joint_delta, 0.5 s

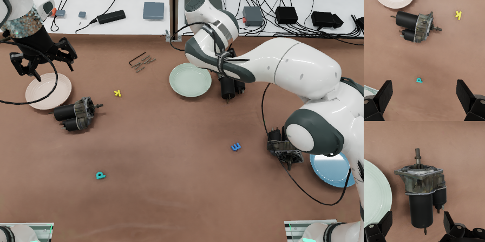R joints 32 55 3 -54 -24 97 45, 667 -203 141, 6 -40 -91, -10 -91 40, 81. L joints -16 -13 -5 -119 -2 105 -46, 448 339 374, -1 1 -100, 42 -91 -1, 88. Camera -2 -4 951, 46 -3 -89, -1 -100 3

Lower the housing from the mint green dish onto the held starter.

done
